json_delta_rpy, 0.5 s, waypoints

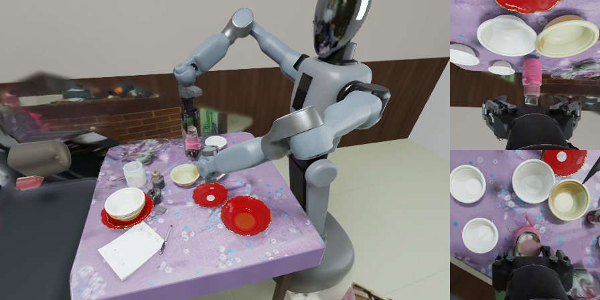R 536 -290 187, -1 1 -100, 86 50 0, 53. L 513 -116 183, 3 -94 -35, 100 3 -1, 102. Camera 605 775 773, -19 -81 -56, -97 23 0

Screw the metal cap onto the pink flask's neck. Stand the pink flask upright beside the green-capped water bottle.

{"right": {"position": {"x": -0.8, "y": -6.8, "z": -7.7}, "grip": 0.12}, "left": {"position": {"x": -0.8, "y": 0.2, "z": 0.4}, "rotation": {"roll": -0.2, "pitch": -0.1, "yaw": -0.3}, "grip": 1.00}}
